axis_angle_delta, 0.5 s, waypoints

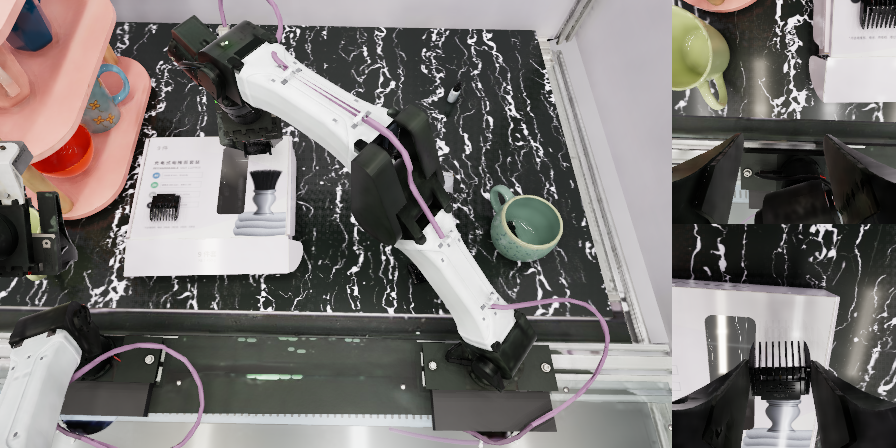R 358 76 119, 45 4 -89, 13 -99 3, 46. L 119 334 177, 57 3 -82, 3 -100 -2, 64. Camera -103 -67 724, 45 0 -90, 2 -100 1

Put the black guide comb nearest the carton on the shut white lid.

right position: -1.1 0.1 -1.9; rotation: 0.43 -0.90 0.05 1.5; gripper: 0.0
left position: 0.0 -0.6 0.0; rotation: -0.80 0.17 -0.57 1.9; gripper: 6.4
